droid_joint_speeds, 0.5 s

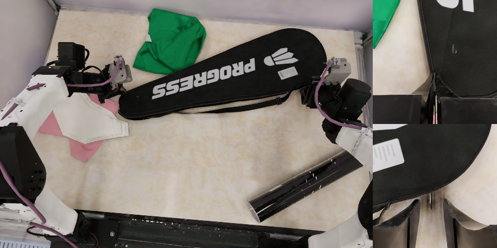R joints -9 115 63 20 -13 -9, 509 -356 26, 83 10 -55, 12 -99 0, 29. L joints 5 115 79 -35 44 69, 433 253 46, 29 -67 -68, -93 -35 -6, 0. Camera 154 23 771, 25 2 -97, 10 -99 0

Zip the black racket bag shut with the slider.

[0.00, 0.00, 0.01, -0.01, 0.01, 0.00, 1.00, 0.00, 0.01, 0.01, -0.01, -0.01, -0.01, 1.00]
